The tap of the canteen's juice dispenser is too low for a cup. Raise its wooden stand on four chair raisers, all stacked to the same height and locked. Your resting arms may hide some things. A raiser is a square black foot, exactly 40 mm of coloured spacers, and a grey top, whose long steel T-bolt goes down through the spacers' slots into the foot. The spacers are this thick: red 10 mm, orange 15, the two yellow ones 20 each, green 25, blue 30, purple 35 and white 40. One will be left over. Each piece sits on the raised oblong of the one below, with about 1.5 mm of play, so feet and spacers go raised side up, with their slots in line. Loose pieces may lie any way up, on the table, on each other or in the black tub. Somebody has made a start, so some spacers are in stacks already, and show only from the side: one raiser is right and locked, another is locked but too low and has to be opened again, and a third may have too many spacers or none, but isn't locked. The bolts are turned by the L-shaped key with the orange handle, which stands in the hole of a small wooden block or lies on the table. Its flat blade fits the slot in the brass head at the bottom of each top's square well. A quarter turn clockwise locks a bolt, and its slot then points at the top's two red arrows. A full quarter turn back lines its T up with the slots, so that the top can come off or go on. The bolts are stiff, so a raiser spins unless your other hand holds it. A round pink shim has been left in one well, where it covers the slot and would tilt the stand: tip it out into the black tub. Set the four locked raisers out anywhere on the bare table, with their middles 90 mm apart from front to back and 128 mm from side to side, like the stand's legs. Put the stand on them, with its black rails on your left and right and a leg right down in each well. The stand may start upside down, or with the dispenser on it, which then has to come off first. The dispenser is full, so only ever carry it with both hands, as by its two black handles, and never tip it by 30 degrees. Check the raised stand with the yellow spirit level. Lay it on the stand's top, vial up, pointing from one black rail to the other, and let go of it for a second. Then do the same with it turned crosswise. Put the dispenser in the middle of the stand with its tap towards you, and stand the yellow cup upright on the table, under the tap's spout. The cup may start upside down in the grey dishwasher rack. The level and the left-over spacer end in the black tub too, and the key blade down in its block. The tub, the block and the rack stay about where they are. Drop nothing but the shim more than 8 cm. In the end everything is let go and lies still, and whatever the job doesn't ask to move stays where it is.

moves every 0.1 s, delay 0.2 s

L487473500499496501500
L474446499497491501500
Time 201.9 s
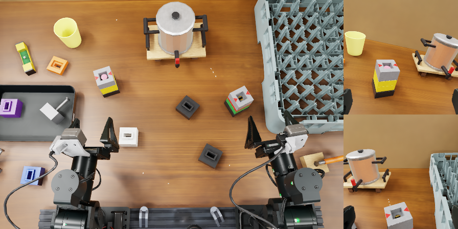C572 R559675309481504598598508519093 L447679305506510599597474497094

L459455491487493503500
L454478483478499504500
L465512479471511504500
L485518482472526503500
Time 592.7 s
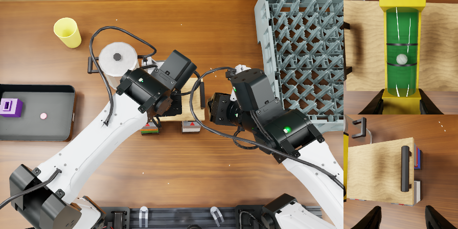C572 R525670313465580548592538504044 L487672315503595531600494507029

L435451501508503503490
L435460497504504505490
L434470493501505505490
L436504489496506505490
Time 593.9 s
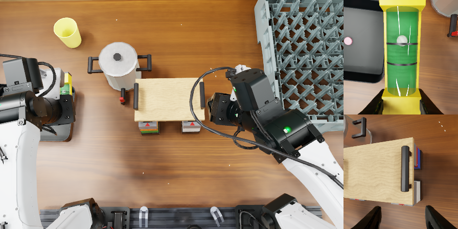C572 R525670313465580548592538504044 L426682310498595531599498512029

L467579489490509496490
L471568491493509497490
L476559493494509498490
L484541497497509499490
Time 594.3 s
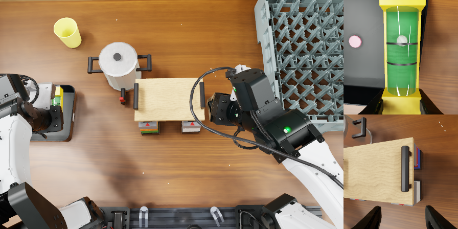C572 R525670313465580548592538504044 L410706310499596526600499508029

L489528499499508500490
L498519496499506499490
L503517493497505498490
L507518490496503496490
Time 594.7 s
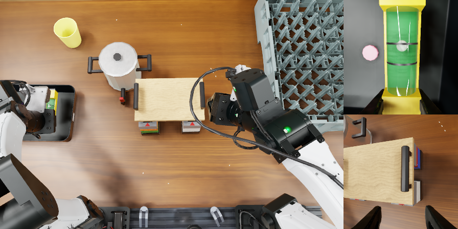C572 R525670313465580548592538504044 L404710312496596529600503503029

L507518490496502496490
L507518490496502496490
L507518490496502496490
L506514492496501496490
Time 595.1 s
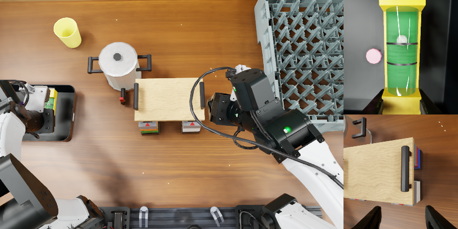C572 R525670313465580548592538504044 L404712311498596528600502501029

L504508496498501498490
L502503499
hold
hold
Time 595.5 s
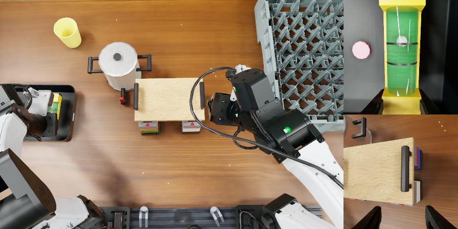C572 R525670313465580548592538504044 L405714310500597526600500500029

hold
hold
hold
L502512495498499499490
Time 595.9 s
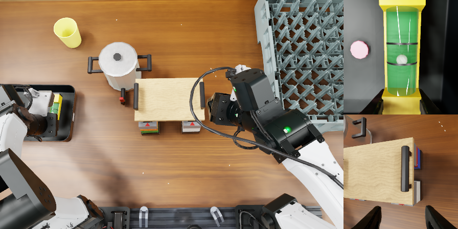C572 R525670313465580548592538504044 L405714310500597526600500500029

L504525491497499498490
L503523492497499498490
L501514496499499499490
L497502503
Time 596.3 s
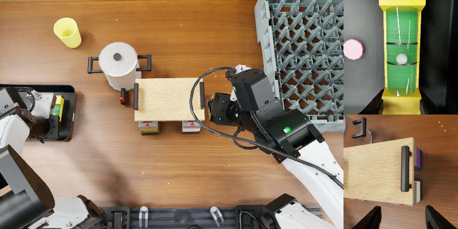C572 R525670313465580548592538504044 L407720308502597524600498500029

L498501502501500501490
L498501501
hold
hold
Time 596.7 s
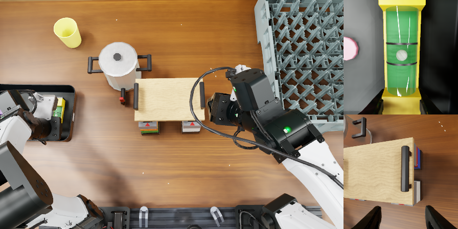C572 R525670313465580548592538504044 L406721309501597526600499500029

hold
hold
hold
hold
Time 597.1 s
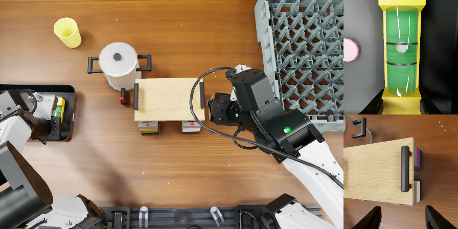C572 R525670313465580548592538504044 L406721309501597526600499500029

hold
hold
hold
hold
hold
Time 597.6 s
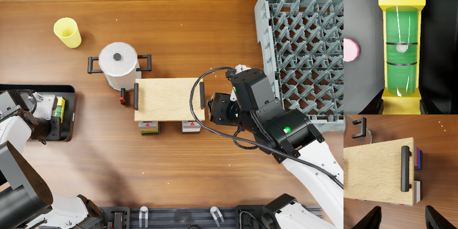C572 R525670313465580548592538504044 L406721309501597526600499500029

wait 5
L500501499500499500524
L500501500500500500524
L500499499500500500515
L500497501
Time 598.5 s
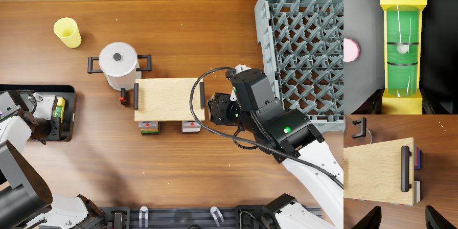C572 R525670313465580548592538504044 L406722309501597526600499501051

L500497501
L500497501
L498482501502500502500
L496467502504500503500
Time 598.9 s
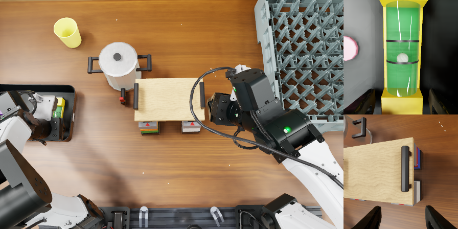C572 R525670313465580548592538504044 L406722309501597526600499501051

L494459502505500504500
L491457504506500504500
L492466506504500503500
L495474508503501502500
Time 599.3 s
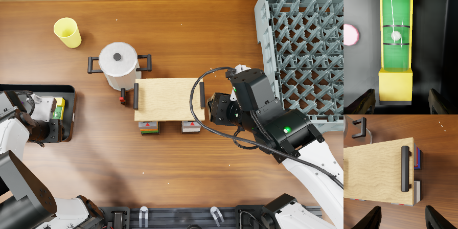C572 R525670313465580548592538504044 L406714305501597524600498501051

L498476530507502502500
L500474551511502502500
L504470572515501501540
L509471582517499499540
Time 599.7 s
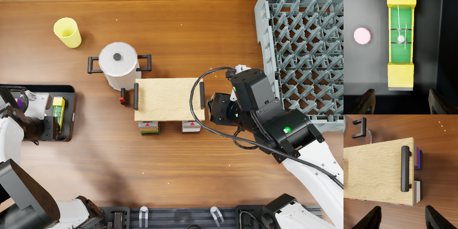C572 R525670313465580548592538504044 L405707313499596529600501499061

L511469585518498497521
L512468584519497496500
L512467583519497496500
L513467582518497495500
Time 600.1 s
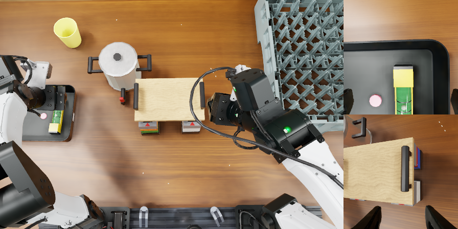C572 R525670313465580548592538504044 L406700339497589546600504498092

L513469582517497495500
L512471581517497496500
L513486574515497495500
L514500568513497495500
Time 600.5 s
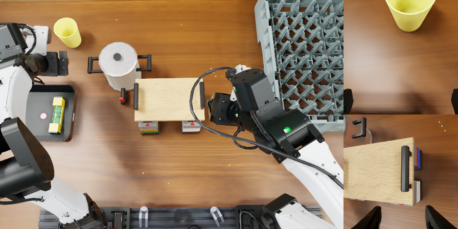C572 R525670313465580548592538504044 L407692365497579561600504501092

L512527541507497495500
L510546518503498495500
L507534508503498497500
L506522506502499498500
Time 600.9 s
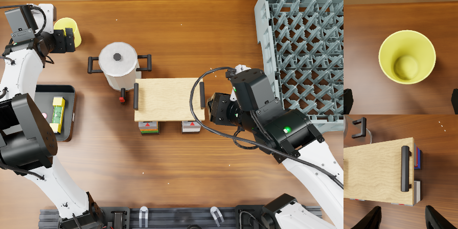C572 R525670313465580548592538504044 L408699378496572570600502503092

L505508506502499498500
L506502505
L506504502
L506504502
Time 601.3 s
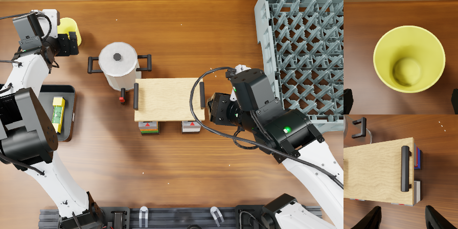C572 R525670313465580548592538504044 L408702379496570571600502504092

L506505502
L506505502
L506505501
L506505501
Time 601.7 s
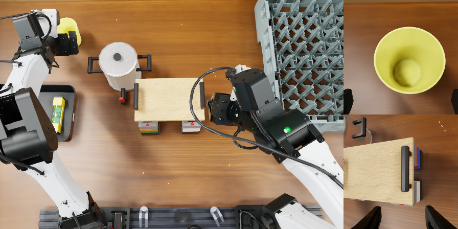C572 R525670313465580548592538504044 L408701380496570572600501504092

L505504501
L502502500
hold
hold
